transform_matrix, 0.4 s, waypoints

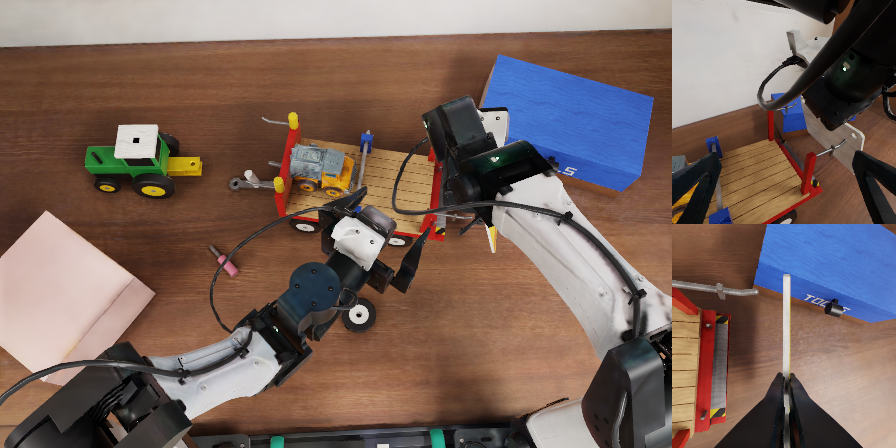R 365 -210 168, 43 -38 -82, -18 -93 33, 4. L 299 -60 208, 77 -64 -8, -63 -77 5, 98. Camera 23 28 898, 36 -2 -93, -4 -100 0
right matrix: 0.885 -0.181 0.429 0.365 -0.006 -0.926 -0.378 -0.210 0.466 0.332 -0.820 0.168; gripper: 0.004
left matrix: 0.088 -0.634 0.769 0.299 -0.012 -0.772 -0.635 -0.060 0.996 0.047 -0.075 0.208; gripper: 0.098

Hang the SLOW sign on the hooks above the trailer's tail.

right matrix: 0.883 -0.185 0.431 0.367 -0.004 -0.922 -0.388 -0.209 0.469 0.341 -0.815 0.169; gripper: 0.000
left matrix: 0.066 -0.685 0.726 0.295 -0.051 -0.729 -0.683 -0.076 0.997 0.008 -0.083 0.190; gripper: 0.099
